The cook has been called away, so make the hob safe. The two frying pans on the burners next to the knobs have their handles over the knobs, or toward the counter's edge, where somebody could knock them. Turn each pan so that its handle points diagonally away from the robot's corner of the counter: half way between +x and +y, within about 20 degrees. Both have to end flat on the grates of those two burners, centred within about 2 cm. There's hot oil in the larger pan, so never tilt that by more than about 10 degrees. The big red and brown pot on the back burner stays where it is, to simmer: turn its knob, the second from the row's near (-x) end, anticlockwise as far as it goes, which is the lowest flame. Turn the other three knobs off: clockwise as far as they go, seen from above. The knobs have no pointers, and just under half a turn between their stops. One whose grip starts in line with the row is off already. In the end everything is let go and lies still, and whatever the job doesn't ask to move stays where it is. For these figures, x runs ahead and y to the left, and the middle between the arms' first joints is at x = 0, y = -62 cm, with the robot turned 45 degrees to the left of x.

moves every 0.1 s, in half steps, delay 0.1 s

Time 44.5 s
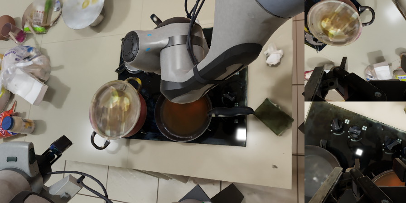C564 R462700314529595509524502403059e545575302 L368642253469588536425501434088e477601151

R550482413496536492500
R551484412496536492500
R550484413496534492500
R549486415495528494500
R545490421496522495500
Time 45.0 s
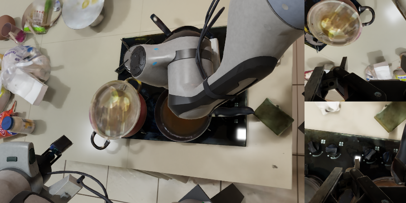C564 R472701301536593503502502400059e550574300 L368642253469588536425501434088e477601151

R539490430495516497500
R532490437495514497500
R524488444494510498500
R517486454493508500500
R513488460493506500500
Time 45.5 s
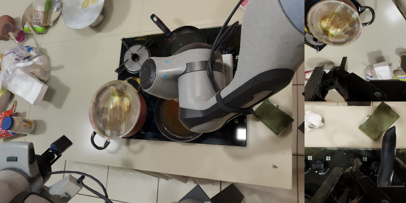C564 R478702292538593500494503400059e553574298 L368642253469588536425501434088e477601151

R509488462494504501500
R506488463494502501500
R505490462493502503500
R505490462493500503500
R503490463493500503500
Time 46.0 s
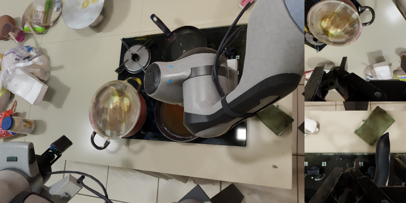C564 R481703289539592500493503400059e554574298 L368642253469588536425501434088e477601151

R499488470495500504500
R495488472495502504500
R491486474494502505500
R490486476494502505500
R489486478494502505500
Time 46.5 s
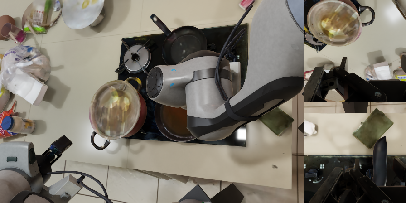C564 R482703288539592500493503400059e555574297 L368642253469588536425501434088e477601151

R489486478494502505500
R491488482495500504500
R494490488
R495494494
R496498499
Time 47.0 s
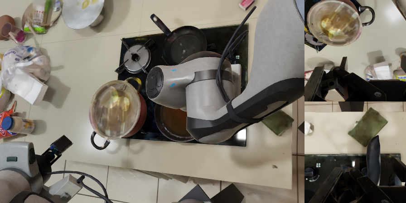C564 R481701285537593498492501400059e557574297 L368642253469588536425501434088e477601151

hold
hold
hold
hold
hold
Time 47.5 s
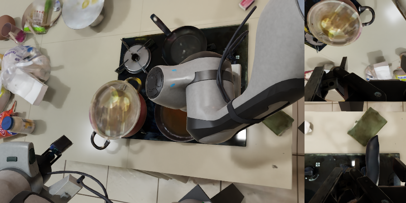C564 R481701285537593498492501400059e557574297 L368642253469588536425501434088e477601151

hold
hold
hold
hold
hold
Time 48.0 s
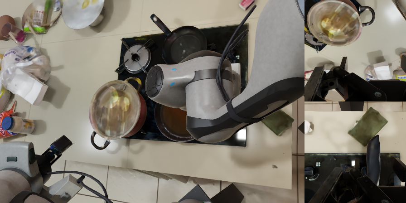C564 R481701286537593497492500400059e557574297 L368642253469588536425501434088e477601151

hold
hold
hold
hold
hold
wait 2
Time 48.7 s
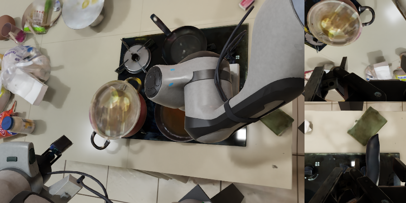C564 R481702285538593497492500400059e555574297 L368642253469588536425501434088e477601151

hold
R513520499
R521542498
R528558498
R529568496
R525560495
R518546495
R509528497
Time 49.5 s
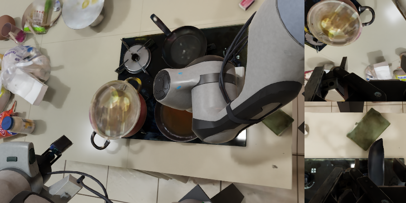C564 R485710285540592497492500400059e552574297 L368642253469588536425501434088e477601151

R505518496
R504512498501500506500
R504510498501500506500
R504510498501500506500
R504510498501500506500
R506508499
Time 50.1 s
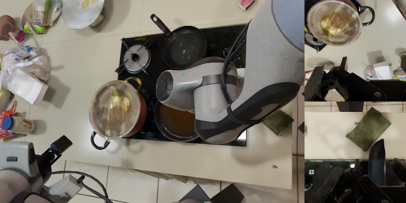C564 R485712285539592497492500400059e551574297 L368642253469588536425501434088e477601151

R506506499
hold
hold
R500494500501500503460
R499494502501500503460
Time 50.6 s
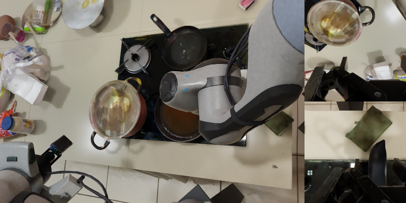C564 R486713285538592497493500400058e551574297 L368642253469588536425501434088e477601151

R500494500502500501460
R502494501502500501460
R502496501500500500471
R502496501500500500471
R500498500500500500471
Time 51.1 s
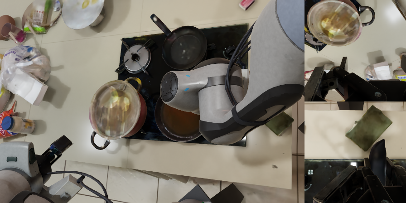C564 R486713285537593497493500400029e552574297 L368642253469588536425501434088e477601151

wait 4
R500496517500490500490
R501496534500480500490
R497496564501464503490
R494496590501450503490
R485498606502444504490
R476500612501440506490
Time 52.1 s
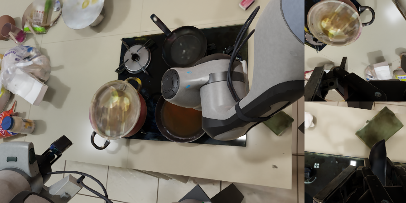C564 R486712293536593503511499401029e554574297 L368642253469588536425501434088e477601151

R467502611500440507490
R461502606498440506490
R453502604498440506490
R448504600498438506490
R440504597498438506490
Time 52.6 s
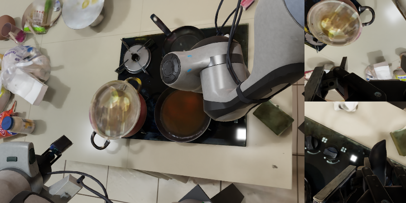C564 R480712311529595513545499410029e554574299 L368642253469588536425501434088e477601151

R434506593499438504490
R426508590499438502490
R418510587499438502490
R408514580497438501490
R402518578497440498490
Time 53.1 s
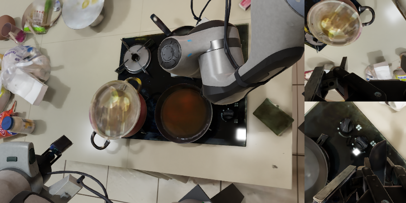C564 R469710324517596521574502432029e552574301 L368642253469588536425501434088e477601151

R397520572497440498490
R392522569497438498490
R389522562497438498490
R388524556498438496490
R387524551498438496490
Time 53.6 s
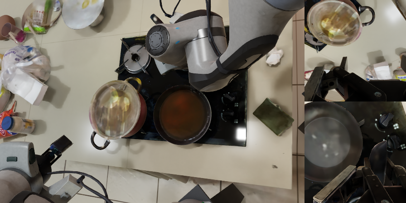C564 R453709333507597522593502463029e543576305 L368642253469588536425501434088e477601151

R384526544496440495490
R383528539496440495490
R384528534496440495490
R383530526496440495490
R384532517495440494490
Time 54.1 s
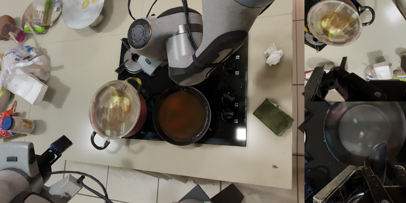C564 R435708337499598520600502498029e533579309 L368642253469588536425501434088e477601151

R383532507495440494490
R388534500492442494490
R414534504493458495490
R426534502493464495490
R436532502495468494490
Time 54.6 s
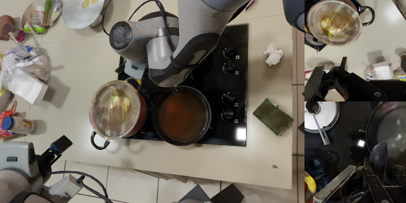C564 R419709335493598517596501529029e524583312 L368642253469588536425501434088e477601151

R438530501495468494490
R444530500495472494490
R452532503496476492490
R462532505496480492490
R468532507496482492490
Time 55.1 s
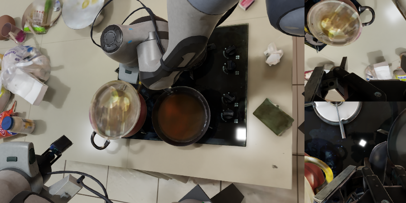C564 R410709332490598515590502544029e519586314 L368642253469588536425501434088e477601151

R472532510496484492490
R473532511496486492490
R474532509496486492490
R476532510496488492490
R482532512496490492490
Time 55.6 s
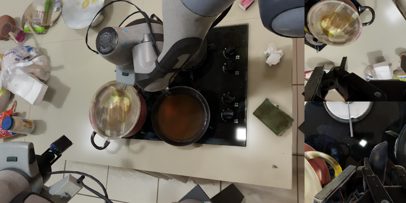C564 R407709330490599514586502551029e517588315 L368642253469588536425501434088e477601151

R487532515496494492490
R490530518496496492490
R493530517496496492490
R493530517496496492490
R493528514497498493490
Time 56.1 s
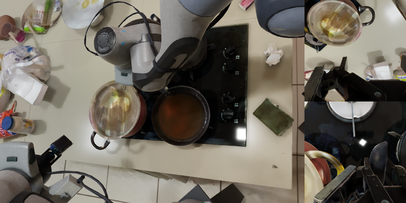C564 R406710331491599512585501553029e516589316 L368642253469588536425501434088e477601151

R493524510
R495516504
R498508499
hold
R504500498
